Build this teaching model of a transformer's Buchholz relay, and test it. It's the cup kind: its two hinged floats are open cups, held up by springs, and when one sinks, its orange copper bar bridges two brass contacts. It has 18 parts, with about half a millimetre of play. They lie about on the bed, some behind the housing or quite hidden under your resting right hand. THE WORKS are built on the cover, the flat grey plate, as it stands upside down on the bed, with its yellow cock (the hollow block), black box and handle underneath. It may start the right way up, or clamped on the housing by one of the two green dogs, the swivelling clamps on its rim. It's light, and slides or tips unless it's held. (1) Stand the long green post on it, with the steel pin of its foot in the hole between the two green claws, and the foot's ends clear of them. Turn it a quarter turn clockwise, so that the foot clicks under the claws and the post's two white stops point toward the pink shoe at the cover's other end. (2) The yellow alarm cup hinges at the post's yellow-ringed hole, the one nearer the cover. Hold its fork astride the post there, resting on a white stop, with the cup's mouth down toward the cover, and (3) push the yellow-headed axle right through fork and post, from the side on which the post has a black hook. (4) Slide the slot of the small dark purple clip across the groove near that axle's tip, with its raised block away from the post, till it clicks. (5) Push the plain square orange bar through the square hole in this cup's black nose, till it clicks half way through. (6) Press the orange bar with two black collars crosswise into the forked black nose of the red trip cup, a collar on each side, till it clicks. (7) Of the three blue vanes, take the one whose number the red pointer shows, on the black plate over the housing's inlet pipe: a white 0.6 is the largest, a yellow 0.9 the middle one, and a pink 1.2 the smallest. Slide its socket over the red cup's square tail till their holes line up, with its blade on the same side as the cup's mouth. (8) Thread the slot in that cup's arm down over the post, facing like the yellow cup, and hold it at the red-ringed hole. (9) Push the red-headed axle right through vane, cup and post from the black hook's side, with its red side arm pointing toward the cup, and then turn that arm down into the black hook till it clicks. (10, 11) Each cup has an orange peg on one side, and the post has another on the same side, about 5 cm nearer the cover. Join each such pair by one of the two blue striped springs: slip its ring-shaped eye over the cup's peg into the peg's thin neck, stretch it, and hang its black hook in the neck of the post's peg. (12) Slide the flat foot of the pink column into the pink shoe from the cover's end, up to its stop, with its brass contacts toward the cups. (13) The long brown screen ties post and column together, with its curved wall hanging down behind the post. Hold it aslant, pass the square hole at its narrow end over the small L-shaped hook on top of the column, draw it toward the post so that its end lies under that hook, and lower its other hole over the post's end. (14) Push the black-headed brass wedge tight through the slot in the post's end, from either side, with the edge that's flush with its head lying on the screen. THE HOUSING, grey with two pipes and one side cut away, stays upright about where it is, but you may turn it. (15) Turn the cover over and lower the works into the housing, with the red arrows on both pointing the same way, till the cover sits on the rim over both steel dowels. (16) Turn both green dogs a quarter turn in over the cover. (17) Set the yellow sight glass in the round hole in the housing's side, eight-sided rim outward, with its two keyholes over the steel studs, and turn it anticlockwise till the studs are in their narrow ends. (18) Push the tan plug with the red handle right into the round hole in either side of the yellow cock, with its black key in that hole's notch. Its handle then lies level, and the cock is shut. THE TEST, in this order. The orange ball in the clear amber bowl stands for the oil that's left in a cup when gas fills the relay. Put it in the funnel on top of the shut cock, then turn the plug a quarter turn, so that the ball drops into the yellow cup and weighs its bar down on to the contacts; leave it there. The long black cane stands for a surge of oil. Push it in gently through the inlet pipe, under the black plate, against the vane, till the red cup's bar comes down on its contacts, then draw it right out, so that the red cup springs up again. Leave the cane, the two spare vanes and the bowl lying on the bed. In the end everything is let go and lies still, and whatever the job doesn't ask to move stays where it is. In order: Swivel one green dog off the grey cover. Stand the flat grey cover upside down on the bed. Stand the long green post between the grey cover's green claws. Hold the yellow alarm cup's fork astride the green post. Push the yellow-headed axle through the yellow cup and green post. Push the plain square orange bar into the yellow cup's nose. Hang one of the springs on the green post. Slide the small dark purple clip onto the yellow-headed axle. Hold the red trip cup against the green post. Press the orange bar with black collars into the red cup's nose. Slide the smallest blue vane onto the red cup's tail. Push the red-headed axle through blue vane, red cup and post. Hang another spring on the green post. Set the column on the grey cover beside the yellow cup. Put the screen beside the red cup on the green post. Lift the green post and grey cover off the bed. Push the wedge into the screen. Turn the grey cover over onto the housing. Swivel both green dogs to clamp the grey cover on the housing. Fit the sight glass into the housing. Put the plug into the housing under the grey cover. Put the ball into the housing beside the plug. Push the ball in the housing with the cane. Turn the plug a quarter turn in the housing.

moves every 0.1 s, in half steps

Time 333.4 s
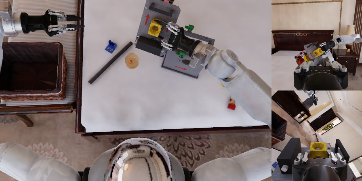C572 R522701380425519563526420555048e638694266 L459680369597518514514499401027e373691274

R546484526487524507490e504504487 L520520500500494500500
R537484523491522506490e502506491 L542542498500488500500
R534490520489520506490 L557560489498490500500
R518492511495510505490 L538540486
R518488511497512505490 L537538489498496500500
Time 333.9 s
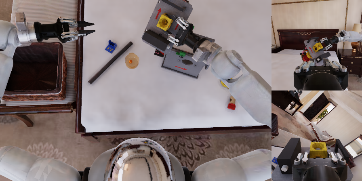C572 R531699386436523573540428557048e639694264 L467688370596517523523500403027e371693270

R528488517495518507490 L542544496500490500500
R534488520493522507490 L557560487498490500500
R518490511497512505490 L538540486
R516490509497512505490 L538538486498496500500
R525488515496518509490 L542544496500490500500
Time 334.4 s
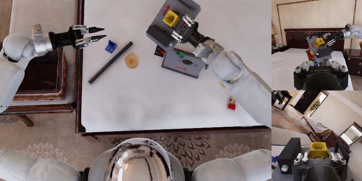C572 R538698390447525581553435555048e639693263 L477697370593517532532500405027e370694266

R532488518496520509490 L557560487498490500500
R514492509499510504490 L536538487
R514494509497512505490 L538538486498496500500
R521492512496518509490 L544544495500490500500
R527490515496520511490 L558560486498490500500
